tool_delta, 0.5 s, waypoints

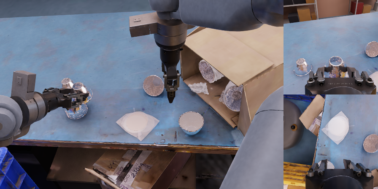R -1 589 560, -7 100 0, -5 0 100, 41. L -272 613 624, 32 57 76, 92 2 -40, 57. Camera 719, -10 72 69, 99 13 0

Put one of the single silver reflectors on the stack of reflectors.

R500500499500500500499 L464456523500500498490
